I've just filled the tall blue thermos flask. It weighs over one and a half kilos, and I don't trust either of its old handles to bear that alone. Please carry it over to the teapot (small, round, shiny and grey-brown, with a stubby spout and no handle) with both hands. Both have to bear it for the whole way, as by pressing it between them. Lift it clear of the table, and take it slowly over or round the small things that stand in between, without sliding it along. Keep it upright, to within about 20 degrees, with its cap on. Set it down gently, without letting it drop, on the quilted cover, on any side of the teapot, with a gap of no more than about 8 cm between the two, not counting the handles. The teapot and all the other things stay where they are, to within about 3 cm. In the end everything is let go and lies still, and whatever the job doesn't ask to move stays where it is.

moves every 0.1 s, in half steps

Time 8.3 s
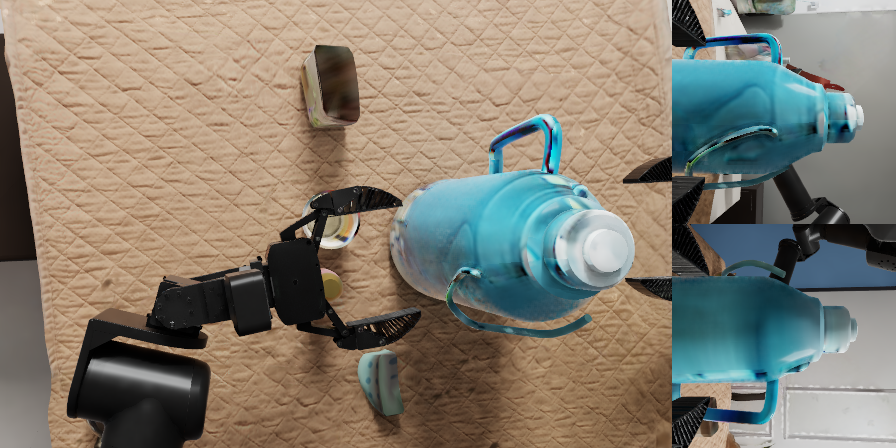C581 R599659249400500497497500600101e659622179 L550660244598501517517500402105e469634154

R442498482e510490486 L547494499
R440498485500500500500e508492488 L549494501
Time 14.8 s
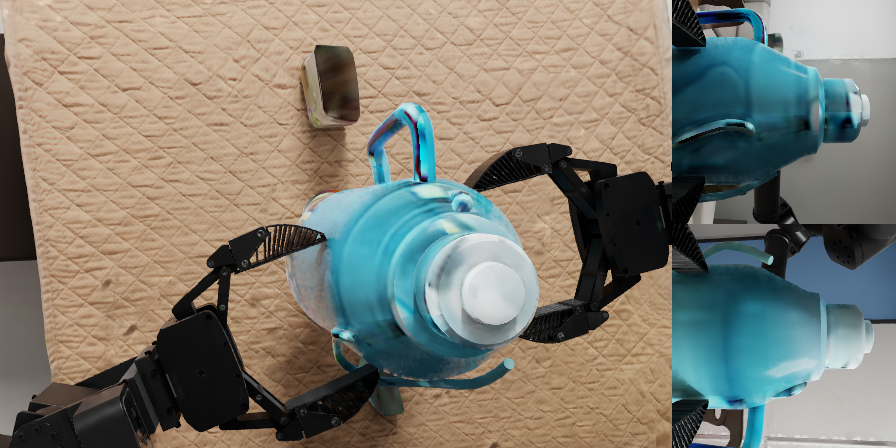C581 R542625243403501476476501597104e657622191 L526624238593500538538500407105e456610130

R418478477501482506490 L442486482504488497490
R418478477501482508490 L442486484504488497490e528478462
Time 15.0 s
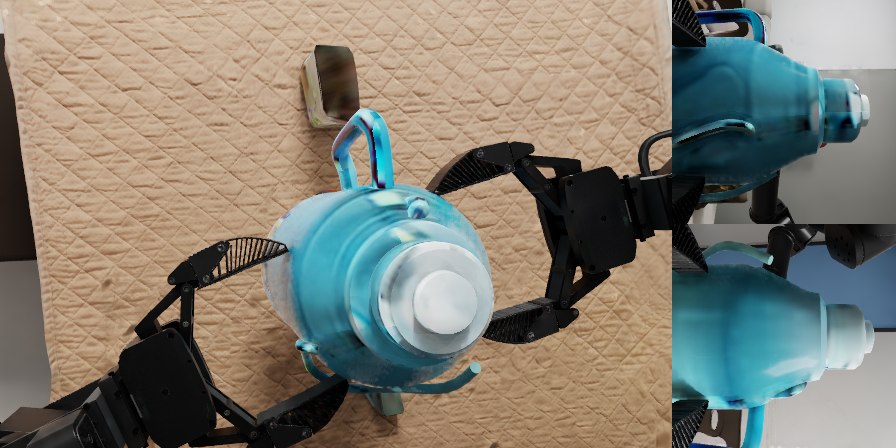C581 R535625243404501472472500596104e652625195 L519624236591500542542500409105e458607126

R418476477501482508490 L442486484504488497490
R416476477501482506490 L441486487504488497490
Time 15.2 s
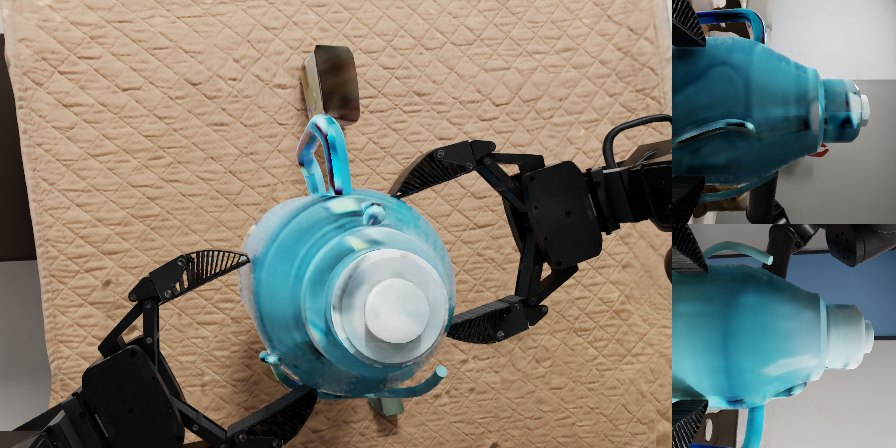C581 R528625242405501467467500595104e647627200 L512624235589500546546500411105e460605122

R416476477501482506490 L441486487502488498490
R416478477501480508490 L441488487502488500490
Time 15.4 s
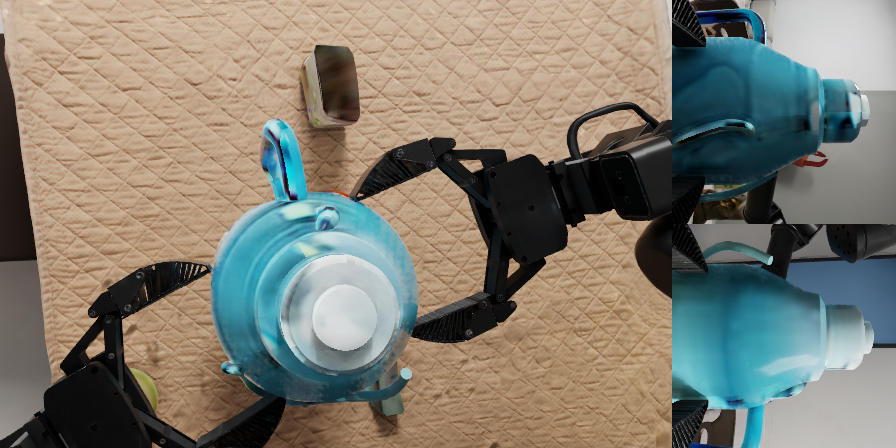C581 R521624242407501463463500593104e640629204 L505624234586500551551500414105e462603120

R418478475501480508490 L443488486504488499490
R418478475499482506490 L443488486504490499490
